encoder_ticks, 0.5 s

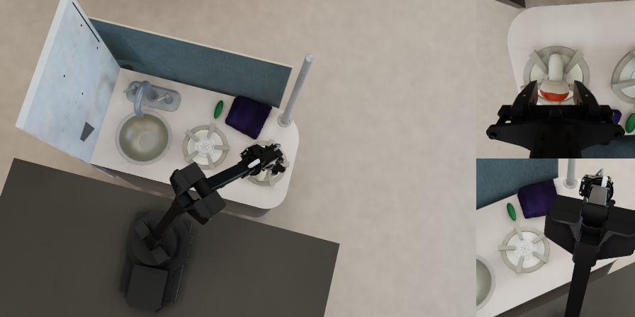R joints -42 27 21 2 41 -37, 243 -220 95, 1 0 -100, 12 99 0, 45. Camera 39 -179 1296, 17 3 -98, 19 -98 1
1567,2353,2283,2067,2512,1628,45

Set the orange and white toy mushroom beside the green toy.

1574,2441,2279,2066,2426,1662,46
